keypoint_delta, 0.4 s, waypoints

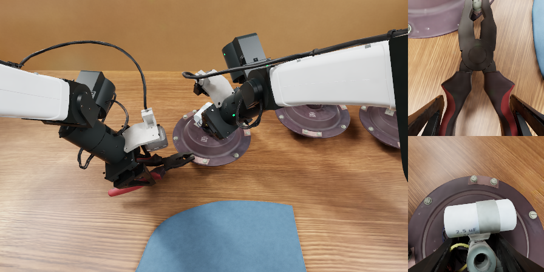R 12 443 441, -44 79 44, 69 -2 73, 38. L -125 483 342, 51 85 11, 26 -4 -96, 69. Camera 531, -1 74 67, 100 1 0

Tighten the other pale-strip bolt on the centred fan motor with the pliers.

R500500500507500508492500492 L499503503507492505520489493
